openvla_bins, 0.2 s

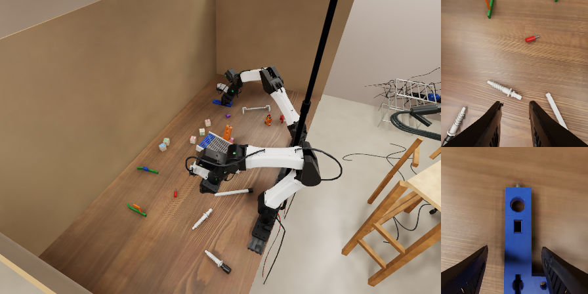R 26 -306 1714, -44 49 75, 36 -67 65, 61. L -66 161 1020, -47 51 72, 29 -68 67, 29. Camera 1046, 0 -70 -72

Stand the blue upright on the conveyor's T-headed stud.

126 130 131 127 126 128 171 128 128 128 128 128 128 82
